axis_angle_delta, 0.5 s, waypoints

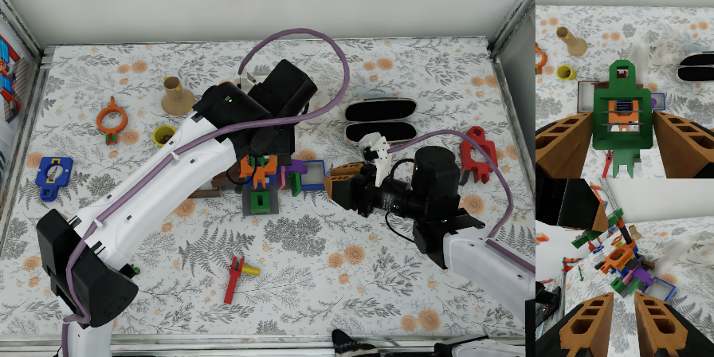R 324 -119 144, 45 83 -33, 70 -56 -44, 24. L 382 18 202, 49 2 -87, 3 -100 -1, 68. Camera 5 -2 845, 42 0 -91, -1 -100 -1

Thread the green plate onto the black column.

right position: 0.0 0.0 0.0
left position: -0.1 0.2 0.1; rotation: -0.10 -0.85 0.52 1.0; gripper: 5.6
